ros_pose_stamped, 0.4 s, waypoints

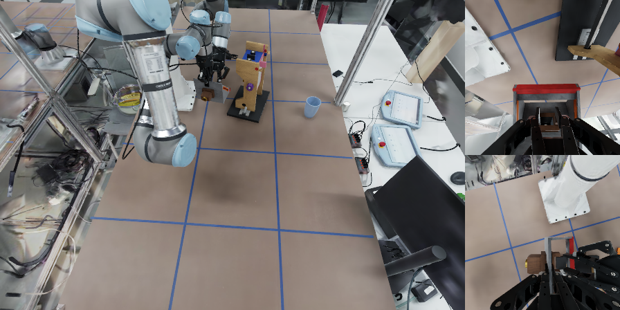R 241 -207 266, 0 4 -100, 27 96 4, 7. L 265 -149 218, -13 -62 -77, 96 -27 5, 37. Camera 414 -1141 1008, -3 58 -82, 100 6 0
right_pose: {position: {x: 0.2410, y: -0.2068, z: 0.2663}, orientation: {x: -0.136, y: -0.991, z: -0.021, w: 0.001}}
right_gripper: {position: 0.0072}
left_pose: {position: {x: 0.2647, y: -0.1489, z: 0.2184}, orientation: {x: 0.754, y: 0.563, z: -0.253, w: 0.225}}
left_gripper: {position: 0.0370}

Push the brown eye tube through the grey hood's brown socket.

right_pose: {position: {x: 0.2410, y: -0.2070, z: 0.2662}, orientation: {x: -0.136, y: -0.991, z: -0.021, w: 0.001}}
right_gripper: {position: 0.0000}
left_pose: {position: {x: 0.2636, y: -0.1532, z: 0.2186}, orientation: {x: 0.754, y: 0.561, z: -0.254, w: 0.227}}
